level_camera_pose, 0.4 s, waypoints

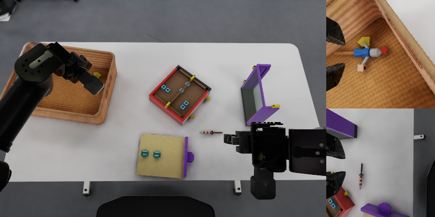R 240 715 203, 0 94 34, -100 0 -2, 25. L -297 798 481, -9 92 37, -65 23 -72, 35. Camera 872, 2 92 39, 100 -2 0
R560679301500594534400500498025 L426699370491592537435523428035

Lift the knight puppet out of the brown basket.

L426708374491593537435523427025
